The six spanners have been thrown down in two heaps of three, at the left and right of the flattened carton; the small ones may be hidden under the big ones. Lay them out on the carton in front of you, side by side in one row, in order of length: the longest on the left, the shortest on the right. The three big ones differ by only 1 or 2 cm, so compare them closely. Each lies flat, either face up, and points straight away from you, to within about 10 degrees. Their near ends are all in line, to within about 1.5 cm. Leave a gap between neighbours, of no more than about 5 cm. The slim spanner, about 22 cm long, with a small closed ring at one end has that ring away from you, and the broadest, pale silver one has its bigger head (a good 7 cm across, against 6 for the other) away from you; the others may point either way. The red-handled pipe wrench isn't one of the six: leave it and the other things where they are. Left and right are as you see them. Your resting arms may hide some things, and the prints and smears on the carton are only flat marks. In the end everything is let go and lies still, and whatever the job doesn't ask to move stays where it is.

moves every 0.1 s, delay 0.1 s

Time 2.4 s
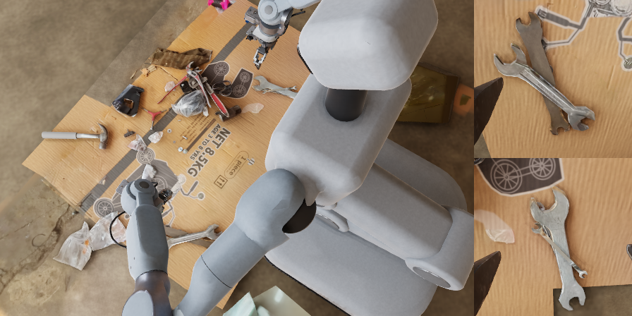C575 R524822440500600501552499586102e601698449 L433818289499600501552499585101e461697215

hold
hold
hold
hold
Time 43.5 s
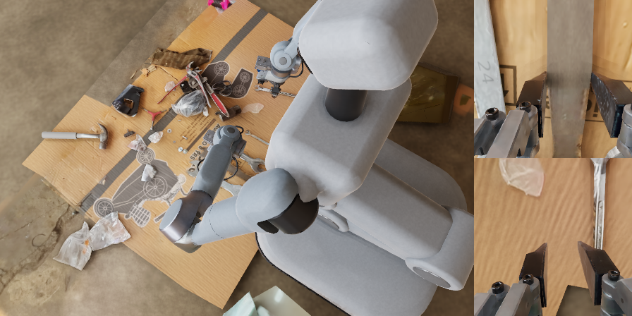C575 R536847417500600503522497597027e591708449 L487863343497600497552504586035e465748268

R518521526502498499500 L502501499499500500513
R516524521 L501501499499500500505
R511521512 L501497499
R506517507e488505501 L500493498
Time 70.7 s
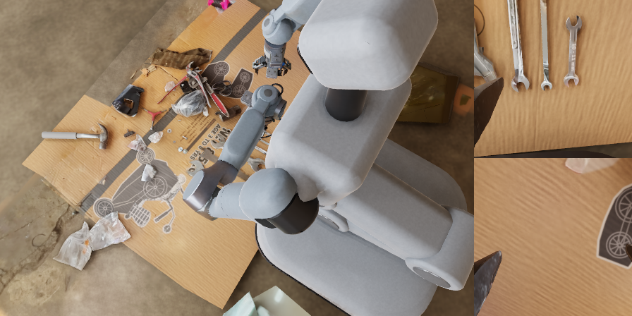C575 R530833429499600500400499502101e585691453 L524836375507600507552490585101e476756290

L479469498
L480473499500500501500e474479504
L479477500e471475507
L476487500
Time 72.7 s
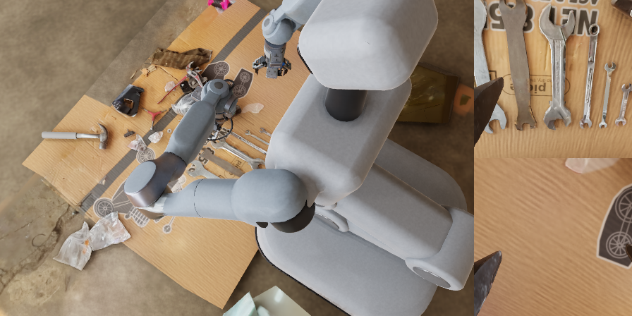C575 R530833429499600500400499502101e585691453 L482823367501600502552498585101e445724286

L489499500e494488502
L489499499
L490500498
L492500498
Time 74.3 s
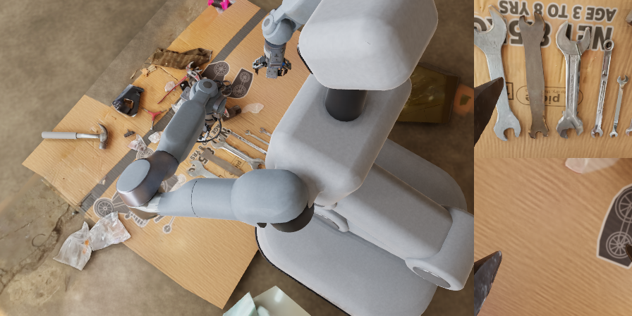C575 R530833429499600500400499502101e585691453 L474823365500600500552500585101e442718286

hold
hold
hold
hold
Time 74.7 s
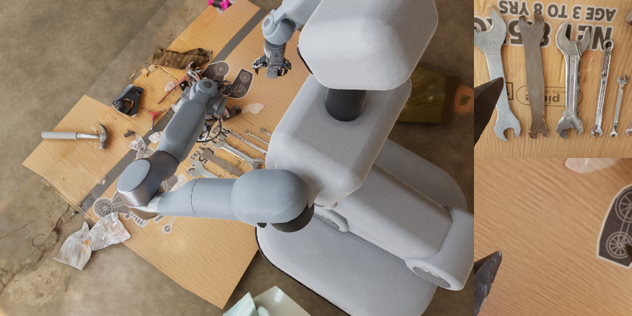C575 R530833429499600500400499502101e585691453 L474823365500600500552500585101e442718286

hold
hold
hold
hold
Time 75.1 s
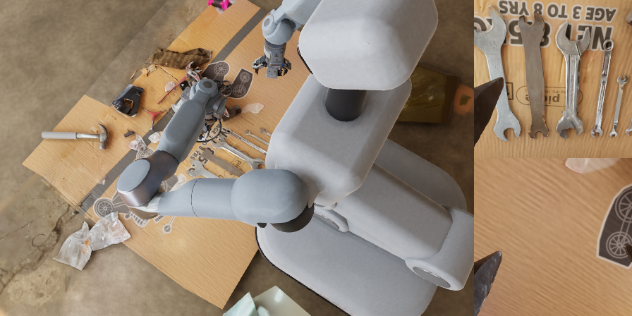C575 R530833429499600500400499502101e585691453 L474823365500600500552500585101e442718286

done
